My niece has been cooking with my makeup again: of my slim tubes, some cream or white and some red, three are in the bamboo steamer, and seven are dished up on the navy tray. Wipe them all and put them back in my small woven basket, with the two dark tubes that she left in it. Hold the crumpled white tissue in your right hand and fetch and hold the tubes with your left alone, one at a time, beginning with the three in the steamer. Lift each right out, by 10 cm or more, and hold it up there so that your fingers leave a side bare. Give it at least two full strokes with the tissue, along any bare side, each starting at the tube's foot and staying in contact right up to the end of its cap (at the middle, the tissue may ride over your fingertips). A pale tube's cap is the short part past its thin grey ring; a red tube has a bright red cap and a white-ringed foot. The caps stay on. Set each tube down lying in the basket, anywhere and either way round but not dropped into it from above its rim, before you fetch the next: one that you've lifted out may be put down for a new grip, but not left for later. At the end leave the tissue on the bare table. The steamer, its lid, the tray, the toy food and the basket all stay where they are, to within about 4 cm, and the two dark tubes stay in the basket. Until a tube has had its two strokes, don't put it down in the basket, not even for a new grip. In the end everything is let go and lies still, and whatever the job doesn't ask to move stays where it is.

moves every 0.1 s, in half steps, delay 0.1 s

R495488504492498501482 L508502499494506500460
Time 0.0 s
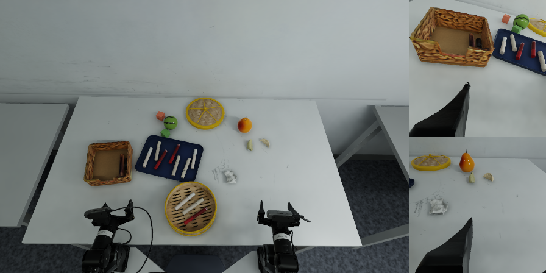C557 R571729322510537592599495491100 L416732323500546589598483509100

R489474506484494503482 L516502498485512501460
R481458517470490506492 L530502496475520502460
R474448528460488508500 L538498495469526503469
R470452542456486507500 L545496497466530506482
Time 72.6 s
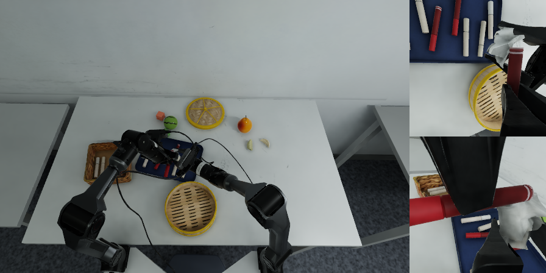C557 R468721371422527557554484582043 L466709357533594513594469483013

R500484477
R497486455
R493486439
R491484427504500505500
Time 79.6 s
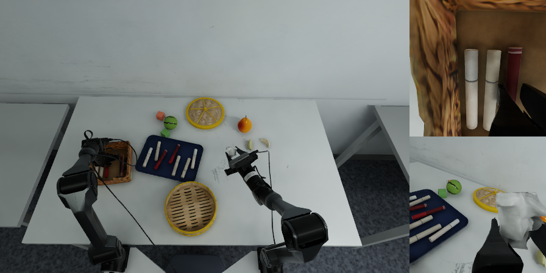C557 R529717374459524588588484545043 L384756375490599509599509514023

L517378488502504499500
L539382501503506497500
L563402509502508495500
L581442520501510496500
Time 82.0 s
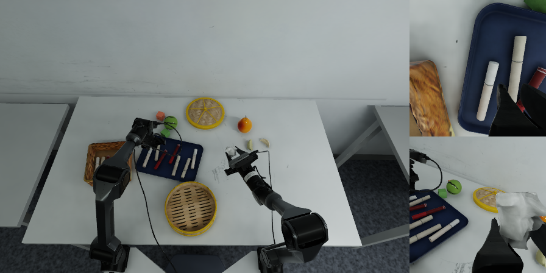C557 R529717374459524588588484545043 L438749395497599511600503496023

L525516504
L523516500
L523516500
L523516500
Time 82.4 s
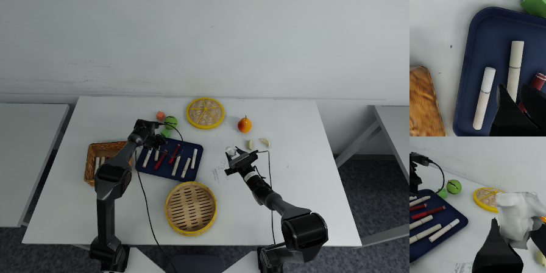C557 R529717374459524588588484545043 L439752396498599512600503496023

L523514498
L520508497
L518502498
L516500497
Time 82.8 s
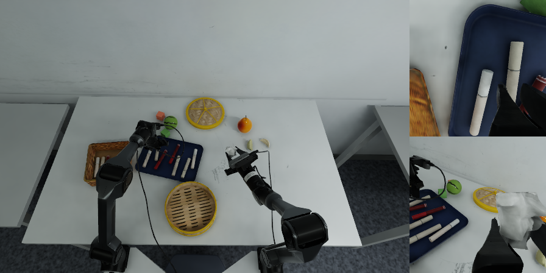C557 R529717374459524588588484545043 L440754396498599512600502496023

L514500497
L514500497
L514498497
L512498498
L508498499
L504498501
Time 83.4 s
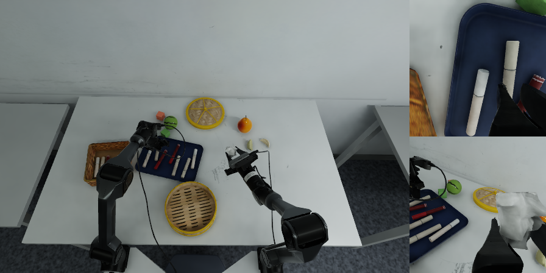C557 R529717374459524588588484545043 L442754395499599512600501496023

hold
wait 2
L499504504500502500507
L499508509500502500507
L499508509
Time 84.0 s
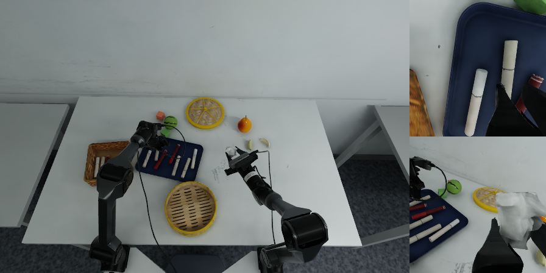C557 R529717374459524588588484545043 L442755395500599512600501496030

L498508511500502500500
L496510514501504502500
L496508512
L494510508
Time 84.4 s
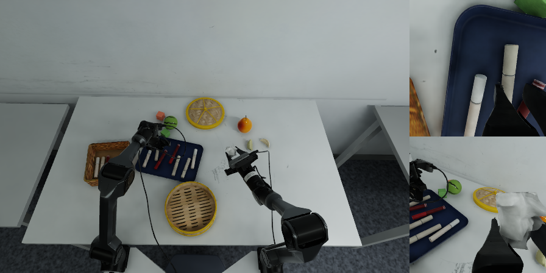C557 R529717374459524588588484545043 L443757397500599511600501495030

L494510508
L495508510
L495510510
L495512510
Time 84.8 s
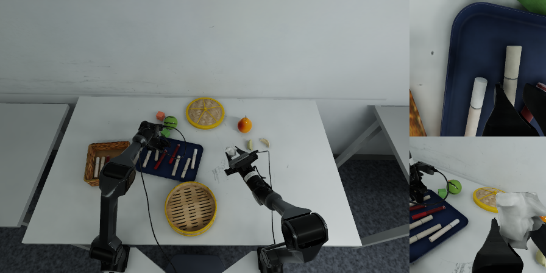C557 R529717374459524588588484545043 L443759397499599510600501495030

L494510508
L494512506
L493516505
L492516503
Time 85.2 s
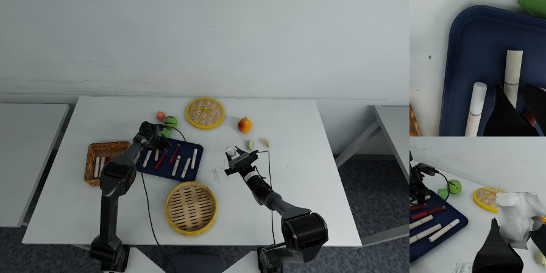C557 R529717374459524588588484545043 L443760398500599512600501495030

L492518501
L491520499
L491522499
L500500500500500500500
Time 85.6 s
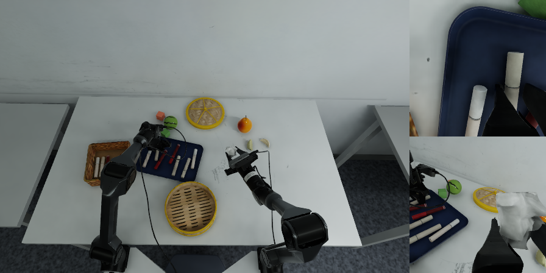C557 R529717374459524588588484545043 L443761398500599513600501494030

L500500500
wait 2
L499496498
L498492501
L498492501
L500494500
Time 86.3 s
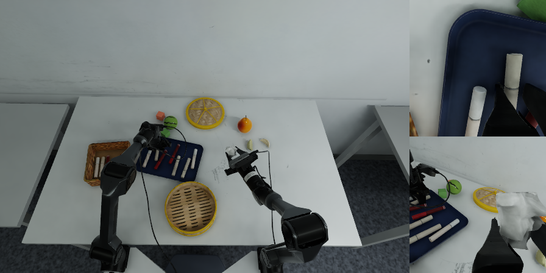C557 R529717374459524588588484545043 L443760399500599513600501494030

L499496498
hold
hold
hold
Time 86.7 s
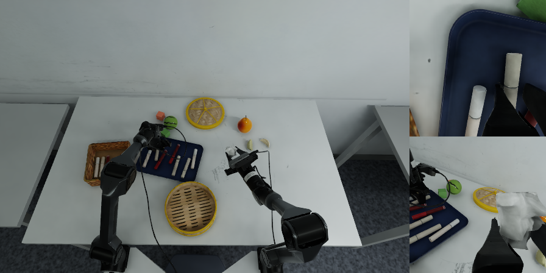C557 R529717374459524588588484545043 L443760399500599512600501494030

hold
R487504492498498501500 L498496501502500499470
R475506483499494503500 L500496500502500499470
R455510469499490503500 L499480498500500500486
R442512461499486503500 L498464494500500500486
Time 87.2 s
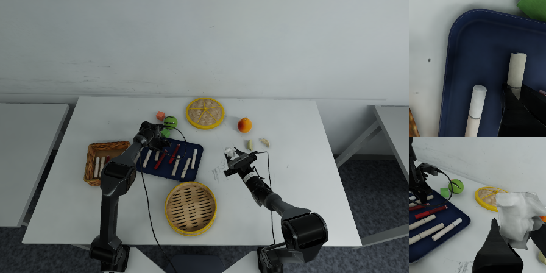C557 R526719371457525587587486547043 L443760398500599512600501494014

R440508462501486502500 L499436490501502497486
R446506466501488502500 L500414489504502492490
R451506471501490502500 L500406489505504490490
R453506470501490502500 L505406483504504488490
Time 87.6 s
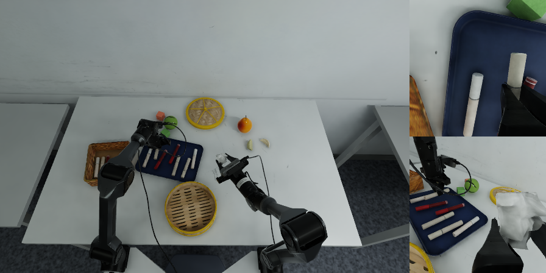C557 R517720365450525583583487554043 L444749396503599512600498493014

R453508470501490502500 L504410475502504489490
R454512472501490502500 L505416473502504489490
R449514469500490500500 L514424461502504487490
R445518464498488501500 L521432452502504487490
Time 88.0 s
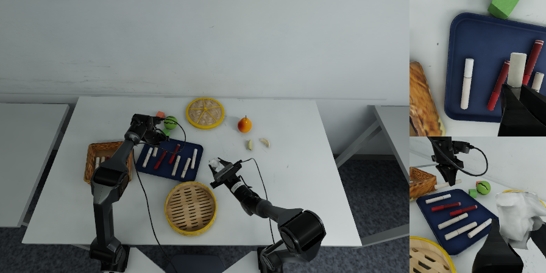C557 R509721360445524580580487559043 L446735392510599513599492490014

R456516471498490501500 L519452457500502489490
R451518469498490501500 L524462449501502491490
R443520465498488501500 L534468439500504489490
R456518473499490498500 L528478454501502491490
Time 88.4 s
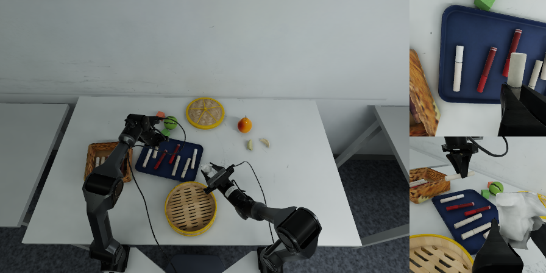C557 R500723354439524576576489565043 L450728383515598512598486488014

R454516472500490500500 L531474457503502490490
R446516466500488500500 L534470452503502490490
R457512475500492500500 L527476463504502492490
R453510474501490502500 L530472460503502490490
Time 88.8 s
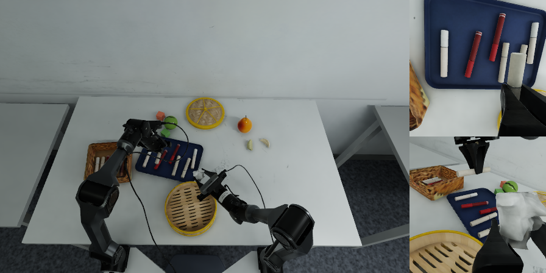C557 R493725348434525571571489570043 L455723375520597512597482486014

R443510471501488502500 L533468450502500489490
R454508478501492502500 L526476461503500490490
R446508481501490502500 L530470458503500490490
R438510482501490502500 L532466453502500489490
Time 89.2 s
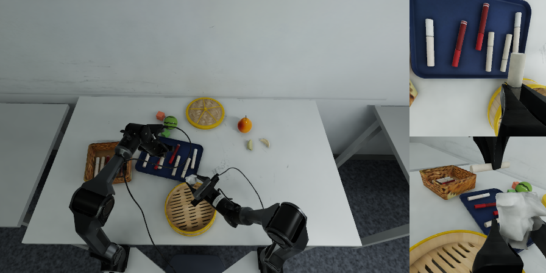C557 R486727344431525567567490573043 L459718368524596512596478484014

R448508486501490502500 L526470461503500490490
R449506495501490502500 L526466461502500489490
R448506502501492502500 L524466460501500491490
R446506502501490502500 L523466458499502492490
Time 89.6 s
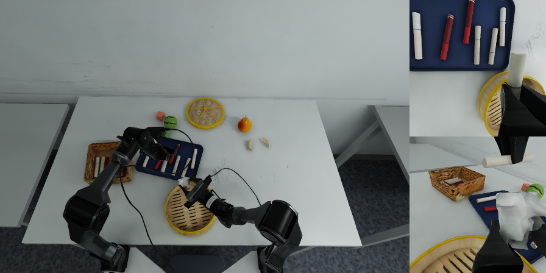C557 R478727344427524564564490576043 L464712362530594514595473483014

R457506498498492501500 L518474466500500494490
R461502497497492499500 L510488480
R463500498497492499500 L503498490
R465500498497492499500 L501502496
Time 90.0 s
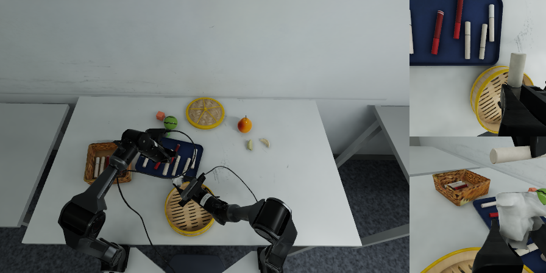C557 R473727344425524562562491578043 L466709358532594514594471482014

R469502496497492499500 L501502496
R471502497497492499500 L501502496
R473504497499492498500
R473502497499494498500
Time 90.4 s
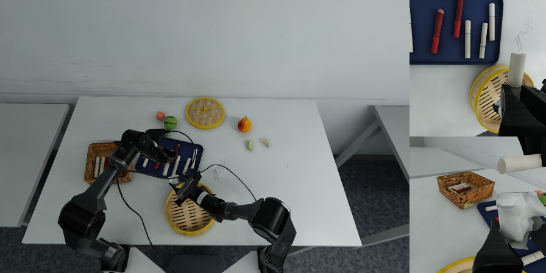C557 R469725344423524559559491580043 L466709357532594514594471482014

R474502499499494498500
R480504499
R486508496
R490508495
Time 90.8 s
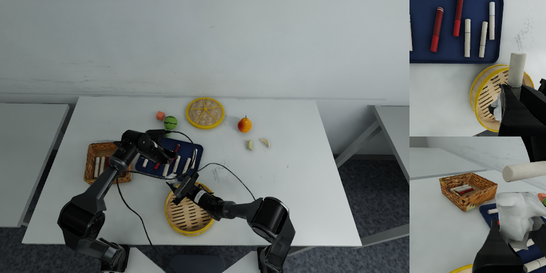C557 R467725345422523559558491581043 L466709357532594514594470483014

R490508497
R490508497
R490508497
R492506496
R495504498
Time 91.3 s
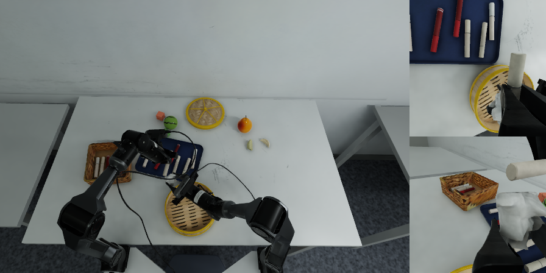C557 R466726344422524558558491581043 L466709357532594514594470483014

hold
hold
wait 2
R489472498
R477446495500498500500
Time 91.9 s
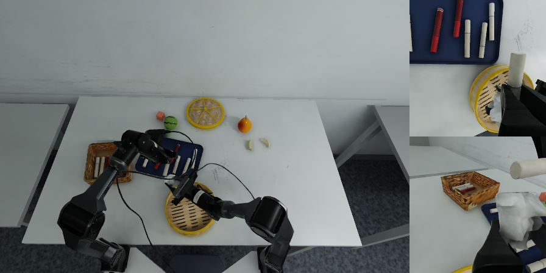C557 R465726344422525557557491582043 L466709357532594514594470483014

R484454497
R496468499
R505480513
R507478525
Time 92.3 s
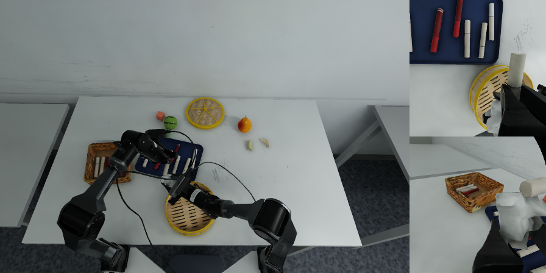C557 R463723343421527555555491583043 L466709357532594514594470483014

R510476545
R511476562
R512474574502502506500
R511474579502502506500
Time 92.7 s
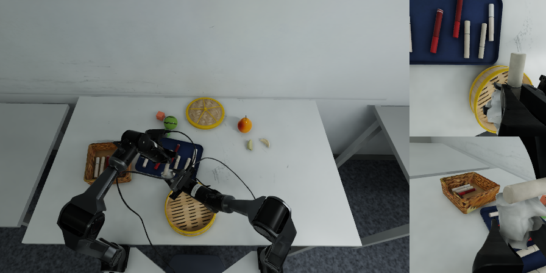C557 R464722351422528555555491583043 L466709357533593514594470483014

R512474581502502506500
R512474583504500505500
R514474582504500505500
R518474585502502506500 L499502496
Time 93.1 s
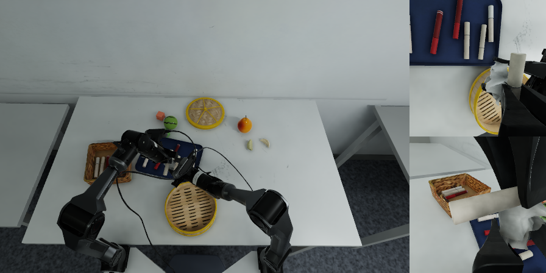C557 R465721363421528555554491583043 L466709358533593515594470483014

R520500563502504506500 L499502496
R526530542502504506500
R521540512502502506500
R516544486
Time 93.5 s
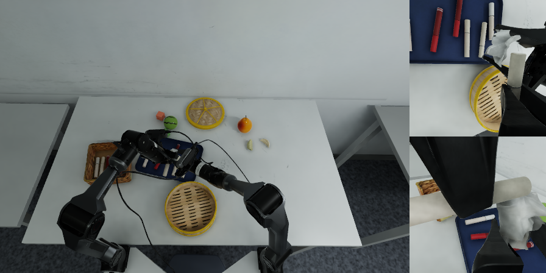C557 R467724371421526555555492583043 L466709357532594514594470483014

R507528455
R500512434
R495500438
R494488436506502504500
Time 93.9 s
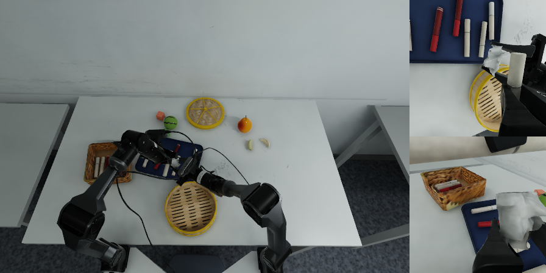C557 R467731361421528554555493583043 L466709357532594514594470483014

R494486430506504504500
R498486439504504505500
R494476436503504503500
R492464435503504503500
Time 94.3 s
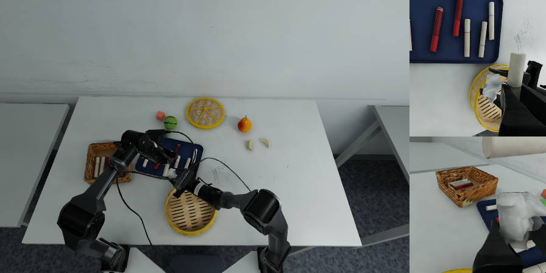C557 R465730350420527554554492584043 L466709357532594514594470483014

R497466456503504503500
R495454474
R494442489
R497454497
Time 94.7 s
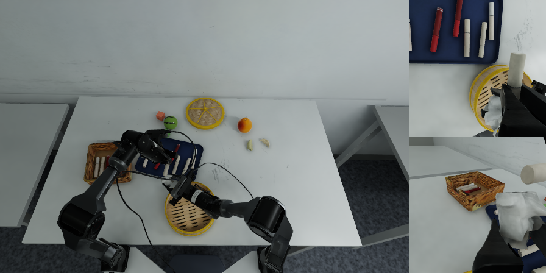C557 R463724343421526555555492583043 L466709357532594514594470483014

R501470502
R505480515
R507478525504502505500
R509476543
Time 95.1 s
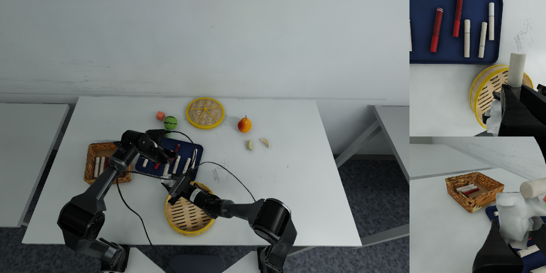C557 R463722344421527555555491583043 L466709357533594514594470483014

R511476562504502505500
R512474576504502505500
R512474581504502505500
R512474581504502505500
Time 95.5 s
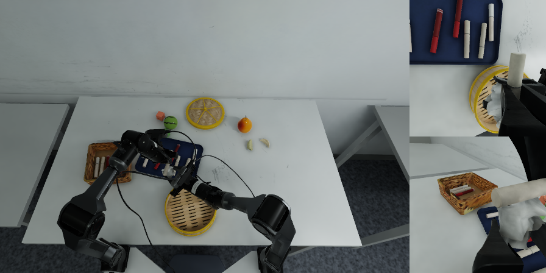C557 R464722354421528555555491583043 L466709357533593514594470483014

R512474581502502506500
R514474582502502506500
R518474585502502506500 L499502496
R525500565502502506500 L499502496
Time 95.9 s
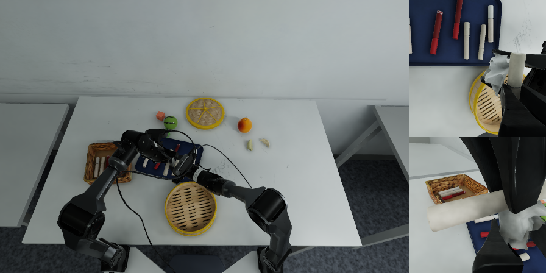C557 R465721366421527555555491583043 L466709358533593515594470483014

R533528544502502506500 L499502496
R553526517501508504500 L484506502
R568518501503514501500 L469510509499498503490
R579508495504518499500 L448516514498494505490
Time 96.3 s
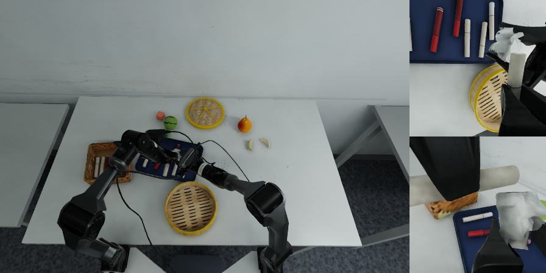C557 R472726371422528557557492582043 L464710358532594514594471483014

R584490498507522502500 L432522518498492507490
R586480503508522504500 L423526521499492509490
R587478505507522502500 L419526523499492509490
R587478507507522502500 L415526524501492510490
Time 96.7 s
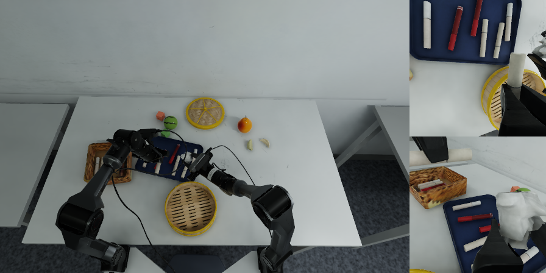C557 R485726370429527565565491575043 L453713360528595513596473489014

R587476507507522502500 L415526524500492511490
R588476509505522502500 L415528524500492511490
R588474509504522501500 L416528526500492511490
R588474509506522500500 L413528525501492510490
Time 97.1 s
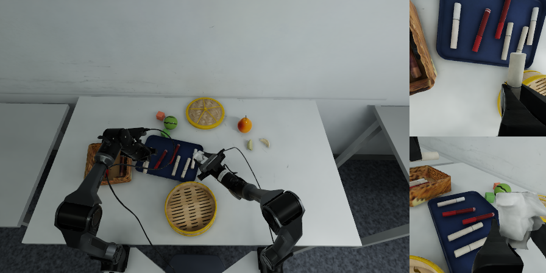C557 R498724371437527573573489568043 L440717364523597513597478494014

R590476508506524500500 L414528526502492512490
R590480508504524499500 L414528526502492512490
R590480508504522499500 L414528526502492512490
R589482506504522499500 L414526526502492512490
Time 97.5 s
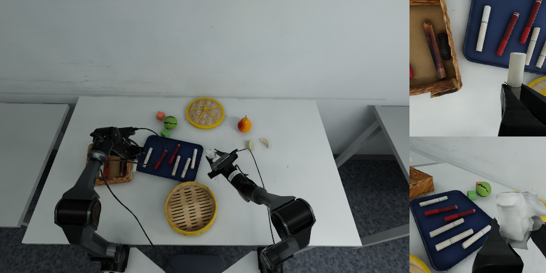C557 R511721373446525580580488558043 L427722367517598512599483499014

R589484505504522499500 L415526528502492512490
R586486503503522497500 L413524529502494512490
R586486503503520497500 L413520531504494511490
R559490500503514497500 L411518532504492511490
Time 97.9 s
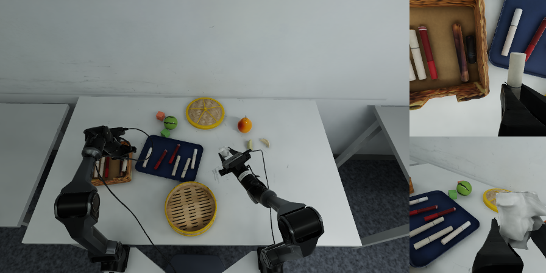C557 R525718374456525586587486548043 L414727370512599510599488504014

R533494497501508497500 L412518533504492511490
R513496495 L413522531505492513490
R511498496 L413524531505492513490
R509498497 L419534529505492513490
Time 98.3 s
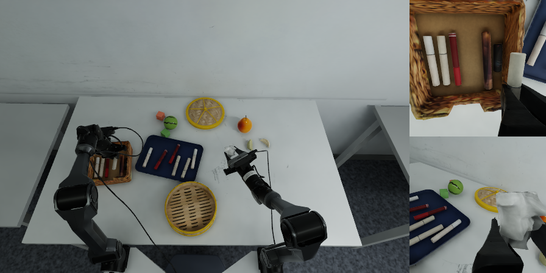C557 R528718374458525587588486546043 L401732373507599510599492509014

R509496497 L425542527503492514490
R508496497 L438556524504494511490
R506498498 L450564520504494511490
L467568514505496509490
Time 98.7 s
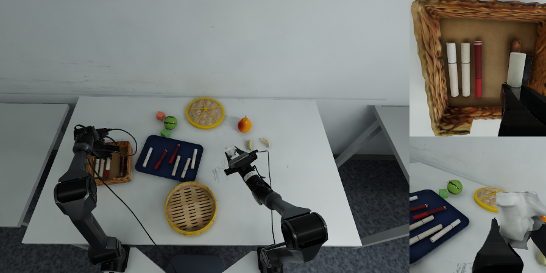C557 R529717374459525588588485545043 L392741376501599510599497513014

L479564507504498505490
L485554505
L487532505
L489524506
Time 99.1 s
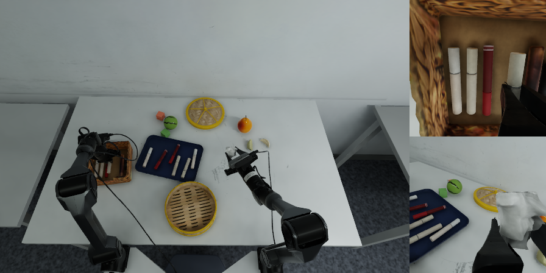C557 R529718374459525588588485545043 L390751376500600510599499514014

L491524505
L491524503
L492522503
L492518503
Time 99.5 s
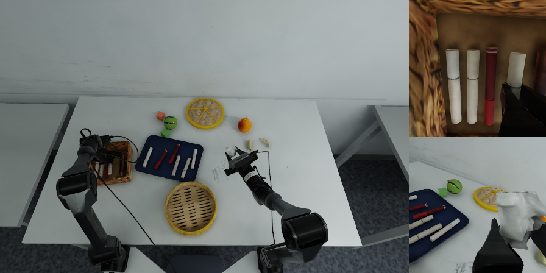C557 R529718374459525588588485545043 L390755376500600510599499514014

L492518503
L493518505
L493518505
L492512503
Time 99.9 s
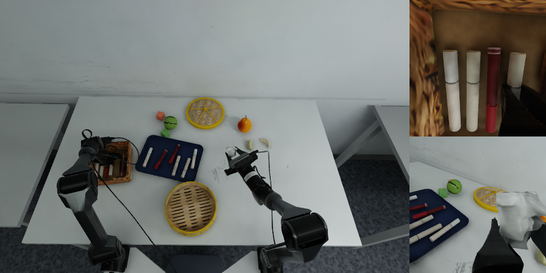C557 R529718374459525588588485545043 L389758377499599510599499514014

L494506502
L494500502
L495500504
L495500504
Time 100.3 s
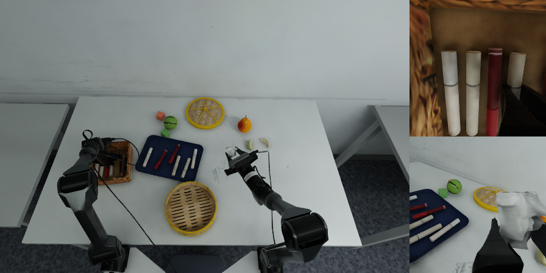C557 R529718374459525588588485545043 L389759376499599510599499514014

L495498504
L494498502
L496498501
hold
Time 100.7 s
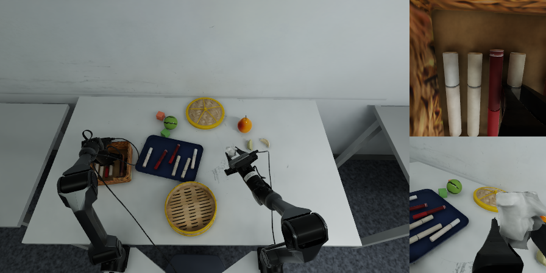C557 R529718374459525588588485545043 L389759377499599511599500514014

hold
hold
L500498500500500500514
L500498500500500500510
L500498500500500500506
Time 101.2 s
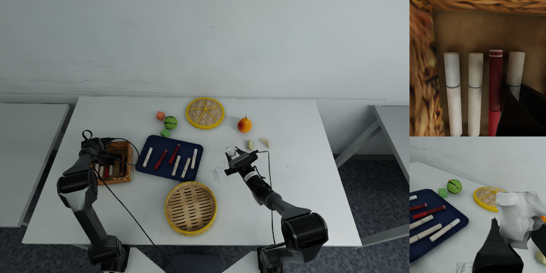C557 R529718374459525588588485545043 L389759377499599511599500514025

hold
hold
hold
L501474496
L502450493
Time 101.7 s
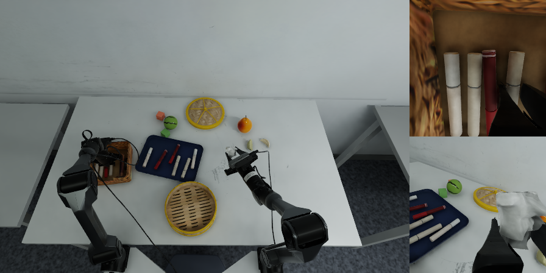C557 R529718374459525588588485545043 L389758377499599512599500514024

L502410489501504502500
L505382483499508503500
L528386494499514504500
L550404503500518506500
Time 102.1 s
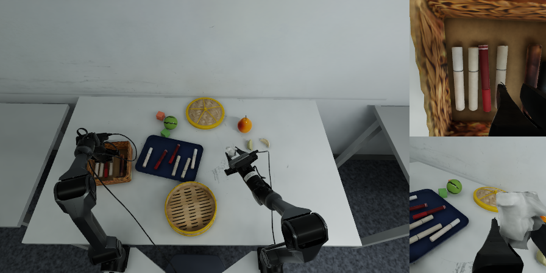C557 R529718374459525588588485545043 L390742375499599512599499512024

L570444513498518507500
L579472521498518507500
L580490522498514507500
L579496525498514507500
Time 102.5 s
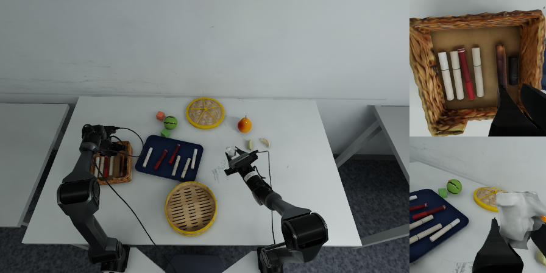C557 R529718374459525588588485545043 L402735378497599513600502501024

L580500527498514507500
L580504527498514507500
L580506527498514507500
L578508528498514507500
